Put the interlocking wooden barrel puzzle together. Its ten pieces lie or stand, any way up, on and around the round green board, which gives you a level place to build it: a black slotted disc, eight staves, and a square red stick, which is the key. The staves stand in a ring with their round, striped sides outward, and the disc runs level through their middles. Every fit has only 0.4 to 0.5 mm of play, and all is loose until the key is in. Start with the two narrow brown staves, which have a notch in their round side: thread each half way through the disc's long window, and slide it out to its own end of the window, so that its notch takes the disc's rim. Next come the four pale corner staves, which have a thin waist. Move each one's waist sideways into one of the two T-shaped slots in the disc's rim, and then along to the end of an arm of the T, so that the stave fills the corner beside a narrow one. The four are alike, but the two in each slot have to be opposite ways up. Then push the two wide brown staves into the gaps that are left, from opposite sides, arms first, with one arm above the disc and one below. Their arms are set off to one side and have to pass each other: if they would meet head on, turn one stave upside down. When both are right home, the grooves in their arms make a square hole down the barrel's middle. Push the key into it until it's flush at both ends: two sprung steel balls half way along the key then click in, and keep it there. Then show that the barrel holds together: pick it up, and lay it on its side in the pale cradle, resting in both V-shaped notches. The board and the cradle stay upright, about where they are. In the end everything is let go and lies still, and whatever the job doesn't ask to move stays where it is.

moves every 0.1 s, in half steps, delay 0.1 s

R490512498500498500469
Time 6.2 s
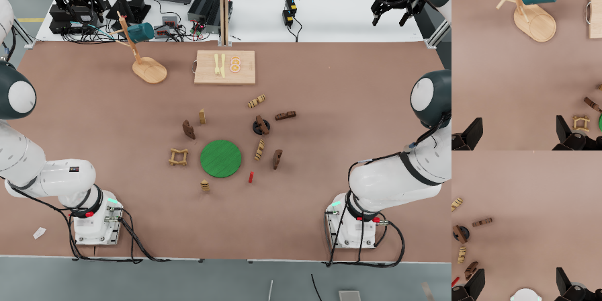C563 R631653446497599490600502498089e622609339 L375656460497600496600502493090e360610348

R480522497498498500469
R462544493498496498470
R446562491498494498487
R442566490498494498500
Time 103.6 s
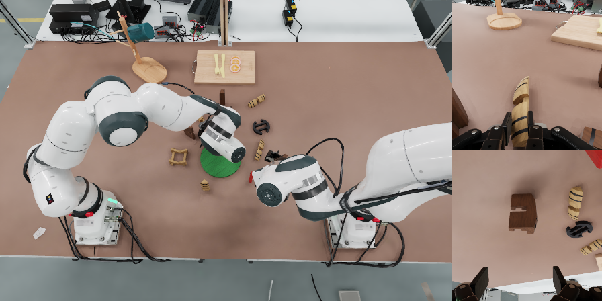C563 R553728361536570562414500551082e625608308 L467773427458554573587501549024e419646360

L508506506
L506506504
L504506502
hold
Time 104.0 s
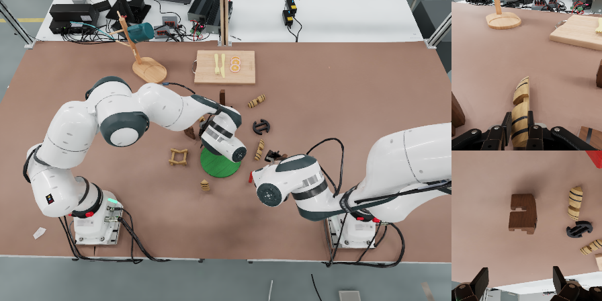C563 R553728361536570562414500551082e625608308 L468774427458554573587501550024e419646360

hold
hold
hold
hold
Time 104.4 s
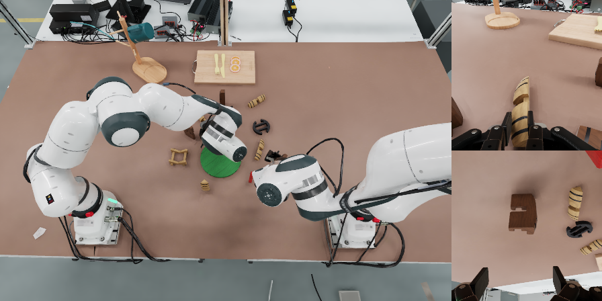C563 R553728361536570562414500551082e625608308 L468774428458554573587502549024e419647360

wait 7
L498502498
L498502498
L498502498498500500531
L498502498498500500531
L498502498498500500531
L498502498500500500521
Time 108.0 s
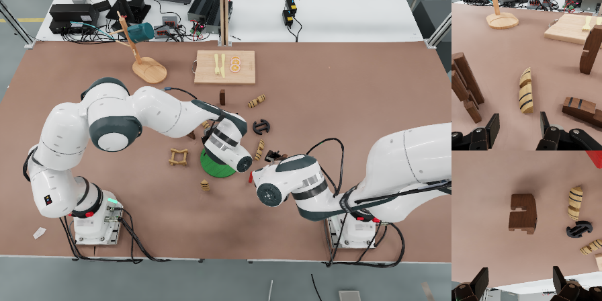C563 R553728361536570562414500551082e625608308 L475765412461556573589503545055e417640353

L482426440502512502500
L484424436502512502500
L484420432502514500500
L484424438502512500500
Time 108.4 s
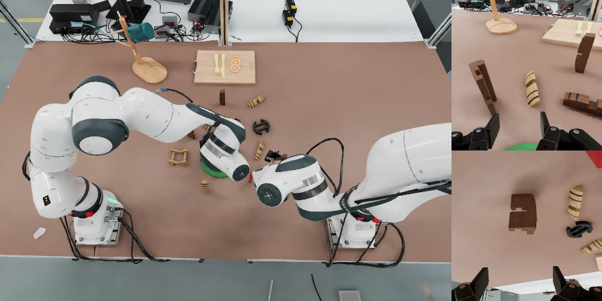C563 R553728361536570562414500551082e625608308 L474757402466556575592503540055e413633348

R498500502500504502507 L484422434504514500500
R498500504500506506507 L484420432504514502500
R498502506500508508507 L486426436504512502500
R498502510500514514500 L486422434504512502500
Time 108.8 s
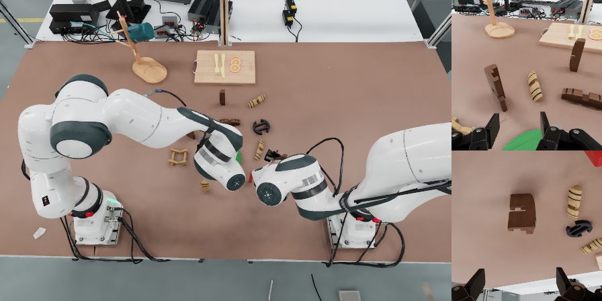C563 R553728361536570562414498552089e624608308 L474748392470557577594503534055e407626343

R498502512501518520500 L488420432504514500500
R498502514501520520500 L488426440504512500500
R498500518501524524500 L486422436504514500500
R501498522499528528500 L486420434504514500500
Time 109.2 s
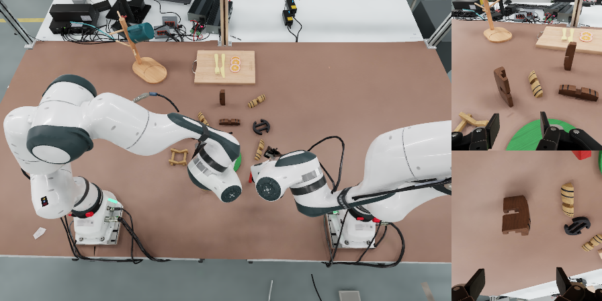C563 R552729364535573559420490559089e624608308 L474739381476556579596503528055e401621337

R501496520499524526500 L487432446504512500500
R501496524499528528500 L489442460504508500500
R501494528499532532500 L489454472504506500500
R499494534499538536500 L490464482
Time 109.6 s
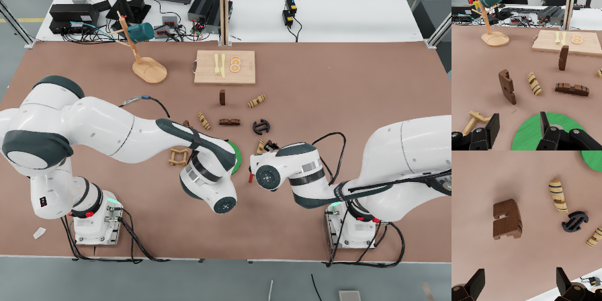C563 R551730367533576555429482568089e624608309 L473732374480556580597502523055e396618333

R497494540499540538500 L490470486
R497494542499542538500 L492476492
R495496542497542536500 L492478494
R495498544497542536500 L492478496
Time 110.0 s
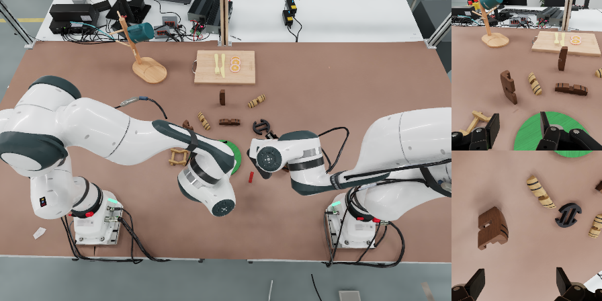C563 R549731375529582549450469581089e623608310 L473731372480556581597503522055e395617332

R491500544495544534500 L492478498
R489504546495544534500 L494478498
R487510546493546532500 L494478498
R483516548491546532500 L494480496
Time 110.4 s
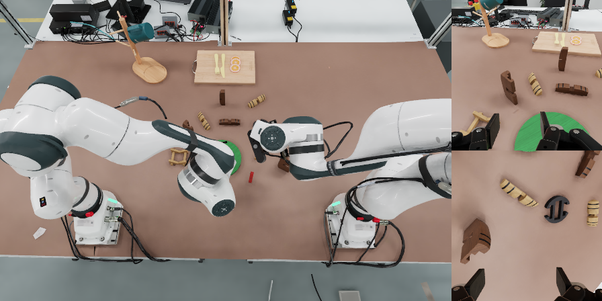C563 R548731383525586544471463588089e622608311 L473730372480555581597503522055e395617332

R481522549491548530500 L496486498
R479524551489548528500 L496492498
R477526551489548528500
R475528551489548528500 L500504502
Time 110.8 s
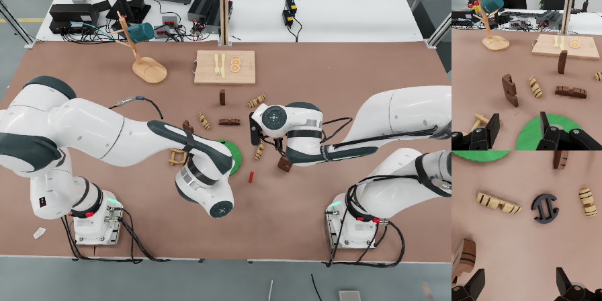C563 R546733393521591536500463593089e618607317 L472727372481555582598502522055e393615331

R475530553489548526500 L502506502
R477532553489548526500 L502506502
R475534553489548524500 L504506502
R475536551489550524500 L504506502
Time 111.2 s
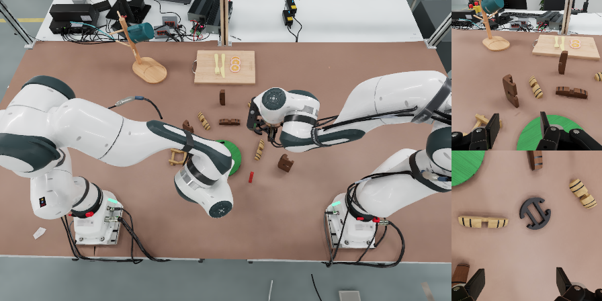C563 R544738402516594528527468591089e612608325 L471728372480554582598502522055e392615331

R475538551489550522500 L504506500
R475540549489550522500 L504506500
R475542549489550520500 L506506500
R475546547487550520500 L506506500
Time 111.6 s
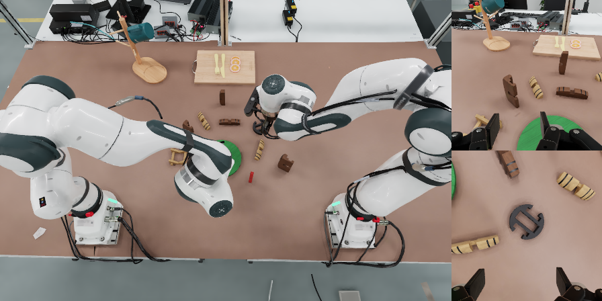C563 R542743410513597521548475584089e607609333 L471728372480554582598502522055e392615331

R475548545486550518500 L506504500
R477550541486550518500 L506504500
R477554539486550516500 L506502500
R479556535486550516500 L506502500
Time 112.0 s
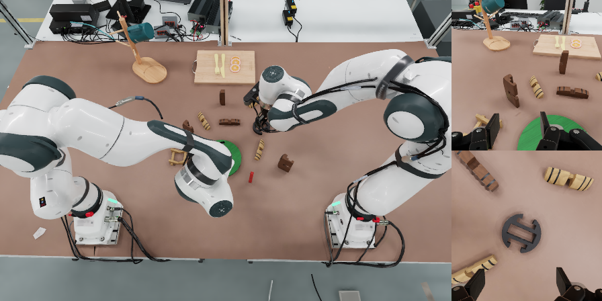C563 R540750417509599513569485570089e602612342 L471728372480554581598503522055e393616331

R479554531488546514500 L506500500
R483542522490536512500 L506500500
R484534514490530510500
R484526508492526508500
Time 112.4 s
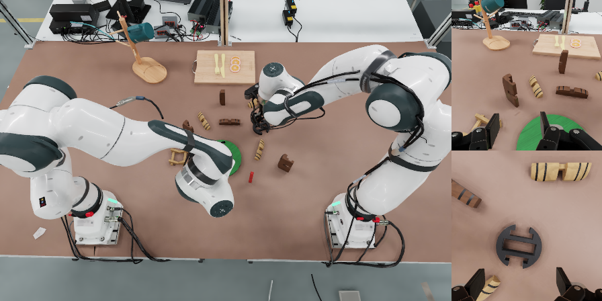C563 R539759422504600505584493553089e597617351 L472728372480555581597502522055e393616331

R486520506494524506500
R486516504494520506500
R488514502494518506500
R488508502496514506500
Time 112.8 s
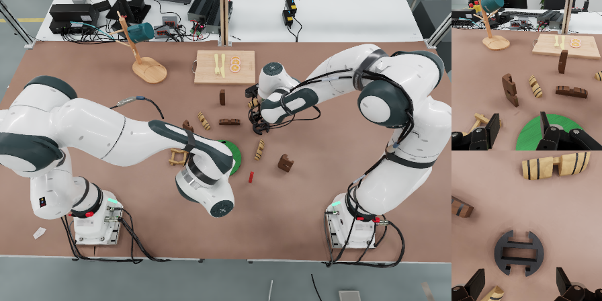C563 R538763423503600502589496545089e595619355 L472728372480555581597502522055e393616331

R490508502496514506500
R490508502496514506500
R490510500496514506500
R490506500496510504500
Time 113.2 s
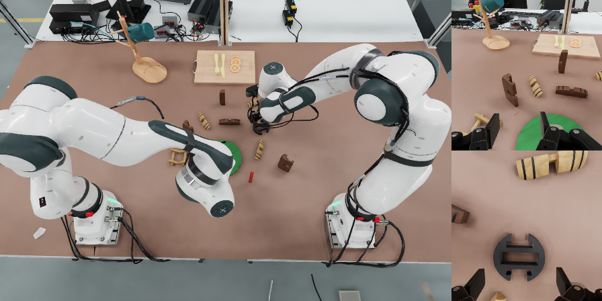C563 R538765424501600501592498540089e594620357 L472728372480555581597502522055e393616331

R490502498498508504500
R490496496498506502500
R490494494
R490492494
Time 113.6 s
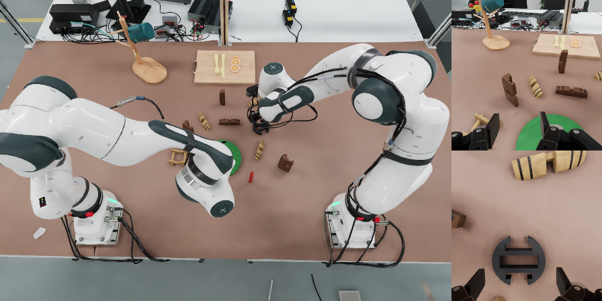C563 R538766425501600501592499538089e594621358 L472728372480555581597502522055e393616331

R492492494
R492494492
R494494492
R496496492
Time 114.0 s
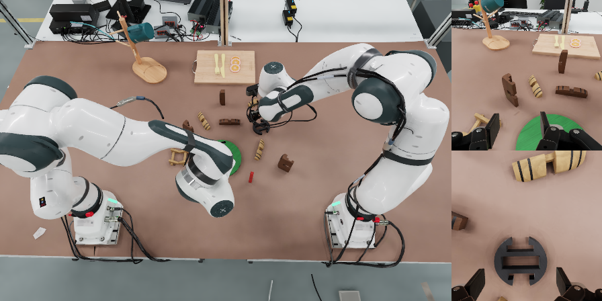C563 R537766425500600500593500536089e594621358 L472728372480555581597502522055e393616331

R500496494
R504496498
R506496500
R506496500
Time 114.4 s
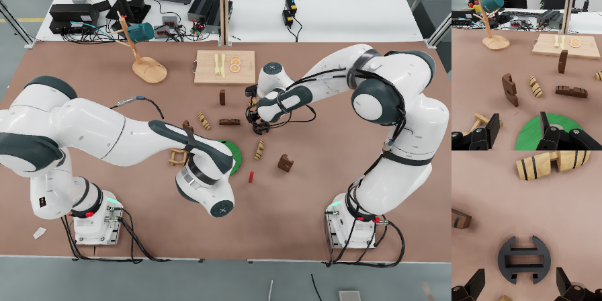C563 R536766424500600500593500536089e593621357 L472728372480555581597502522055e393616331

R504496500
R502494498
R502494498
R500496498
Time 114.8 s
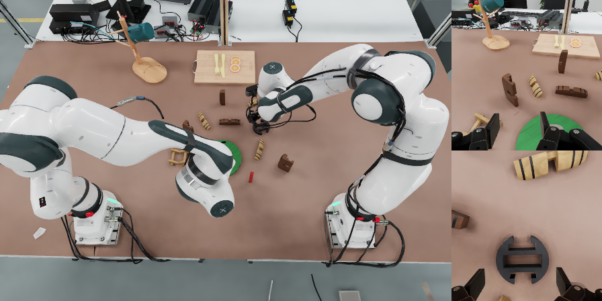C563 R537766424501600500593500536089e593621357 L472728372480555581597502522055e393616331

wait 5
R502504498
R502508498
R502518498
R502528498
R502536500
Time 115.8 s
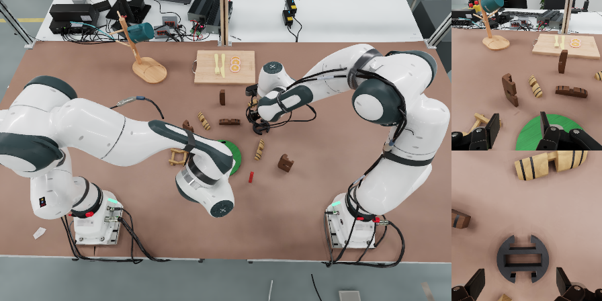C563 R537766424501600500593499536089e593621357 L472728372480555581598502522055e393616331

R500542502
R498540504
R496540506
R496536508
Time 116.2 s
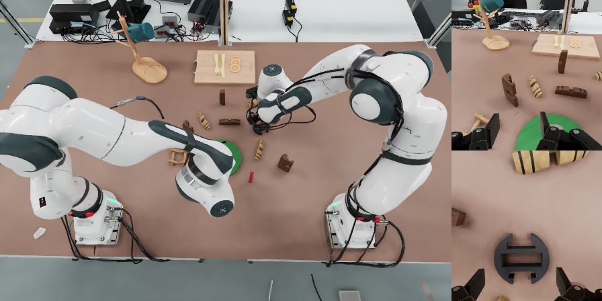C563 R537769423501600499593499536089e593622358 L472728372480555581598502522055e393616331

R496536508
R496530510
R496528510
R496526510
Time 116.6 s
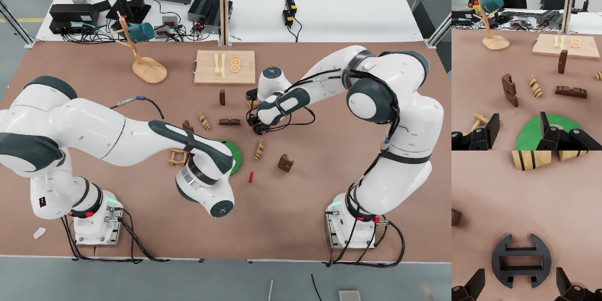C563 R538772423501600498593500536089e592623360 L472728372480555581598502522055e393616331

R496522510
R496520510
R494518510
R494516510
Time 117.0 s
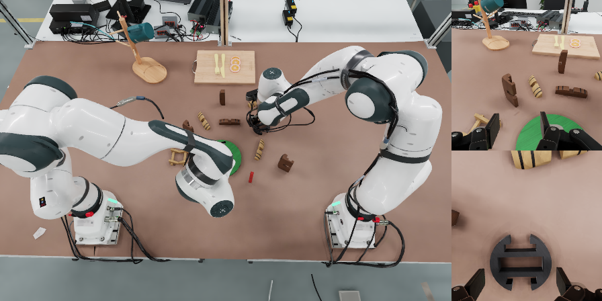C563 R538773423501600498593500536089e591624360 L472728372480555581598502522055e393616331

R496514508
R498512508
R498506506
R498500506
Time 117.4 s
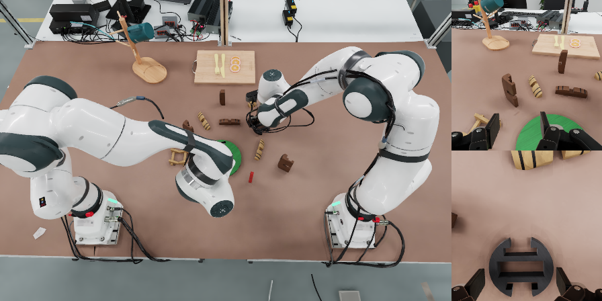C563 R537775423500600499593500536089e591625361 L472728372480555581598502522055e393616331

R498496506
R498496506
hold
hold
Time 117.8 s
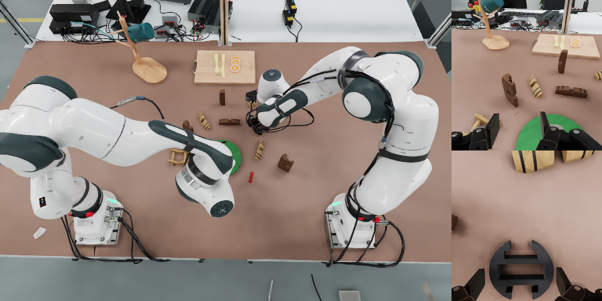C563 R537775424500600500593500537089e590625362 L472728372480555581598502522055e393616331

hold
hold
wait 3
R502502498
R500504498
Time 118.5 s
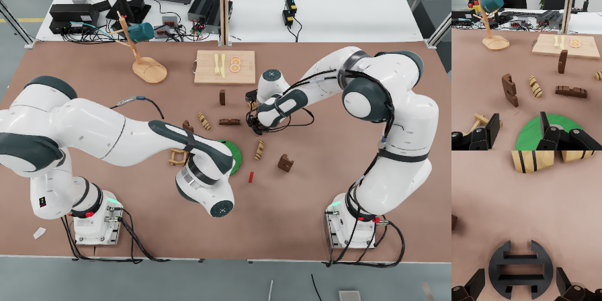C563 R537775424500600500593500537089e590625362 L472728372480555581598502522055e393616331

R500506500
R500508500
R500510500
R498512502
R498512502
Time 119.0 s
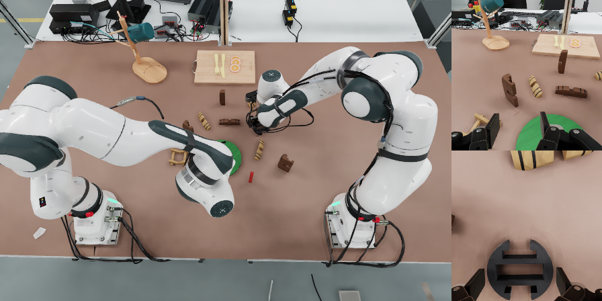C563 R537776424501600499593499537089e590625362 L472728372480555581598502522055e393616331

R498512502
R496512502
R496508504
R494506504
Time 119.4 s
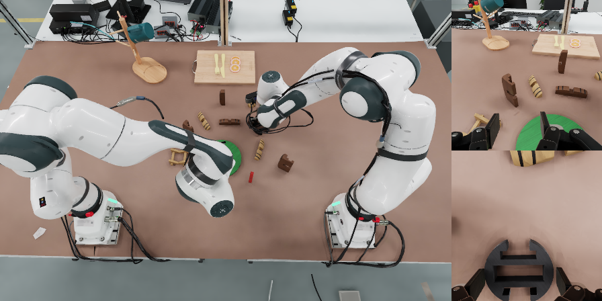C563 R538778423502600499593499537089e590626363 L472728372480555581598502522055e393616331

R494504506
R494502504
R496502504
R496502504
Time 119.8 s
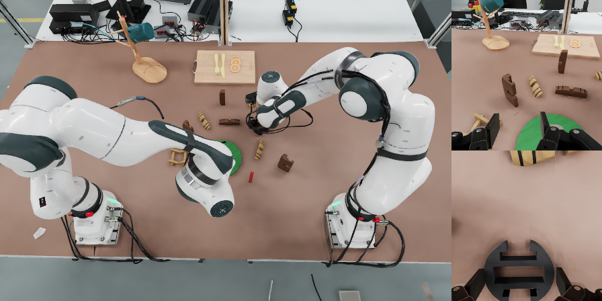C563 R538778423501600499593499537089e589627363 L472728372480555581598502522055e393616331

R496502502
hold
hold
hold
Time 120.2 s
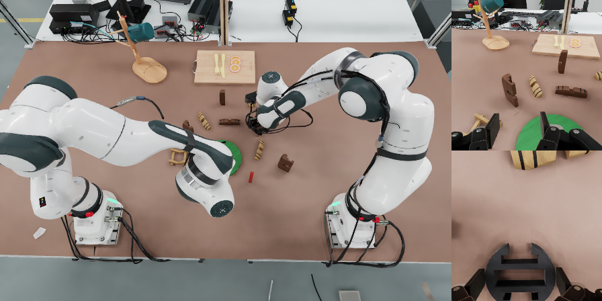C563 R537778424500600500593500537089e589627363 L472728372480555581598502522055e393616331

hold
hold
R502500498500498500460
R502500498500498500460
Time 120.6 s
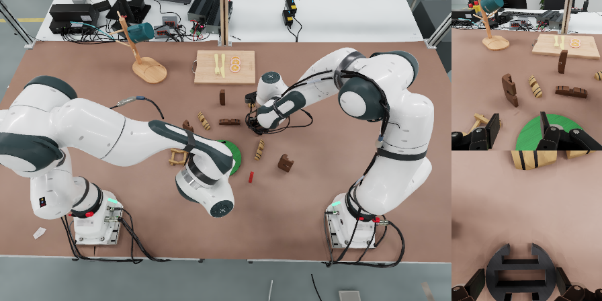C563 R537778424500600500593500537088e589627363 L472728372480555581598502522055e393616331

R504500498500500500460
R502500498500500500460
R502500498500500500460
R502498498500500500460
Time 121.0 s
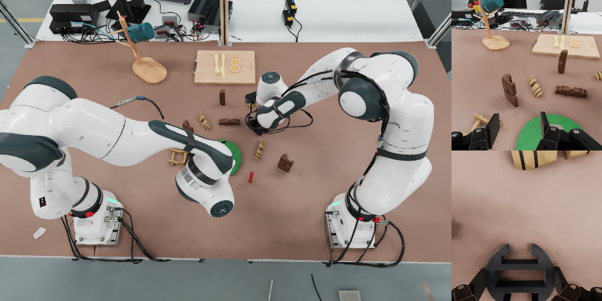C563 R537778424501600500593500537083e589627363 L472728372480555581598502522055e393616331

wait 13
R502494498 L500500502498500496500
R502488500 L500500506496498492500
R500472502 L502500516489492480500
R498456504 L505500526485488472500
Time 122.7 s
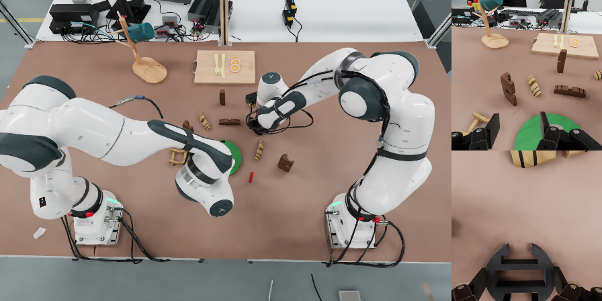C563 R537778424501600500593500537083e590626362 L473728372482557581597499522055e392615332

R490432512500504500490 L505502536481482464500
R484414518498510500490 L503502542477478463500
R477402525498516500490 L501504542477476465500
R469398533498520500490 L501506540475476467500
